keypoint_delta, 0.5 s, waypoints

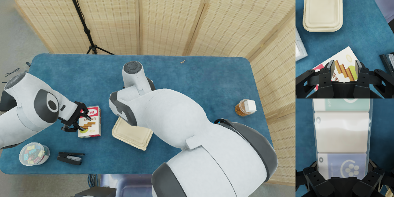R -47 813 339, -1 100 0, 2 0 -100, 85. L -273 712 186, 31 94 -14, -41 0 -91, 41. Camera 840, 2 92 40, 100 -2 0

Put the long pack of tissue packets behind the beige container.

R503430500502499499502499499 L500500500499500496502500504
